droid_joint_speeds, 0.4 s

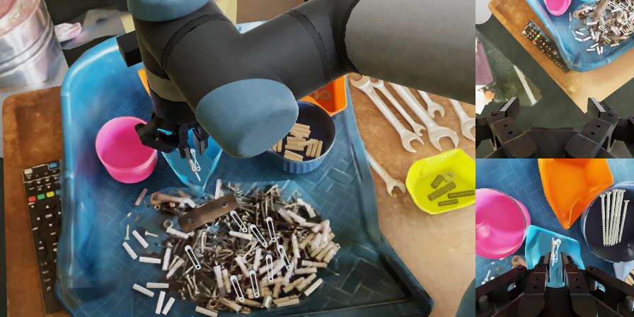R joints -159 -69 108 -129 -90 5, 467 45 69, -1 0 -100, 28 -96 0, 13. L joints -204 -116 115 -90 -90 17, 335 277 305, 0 0 -100, -66 -75 0, 85. Camera 84 58 742, 46 -9 -88, -19 -98 0

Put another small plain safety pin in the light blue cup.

[0.00, -0.08, -0.05, 0.13, 0.00, 0.00, 0.85, 0.00, 0.00, 0.00, 0.00, 0.00, 0.00, 0.00]
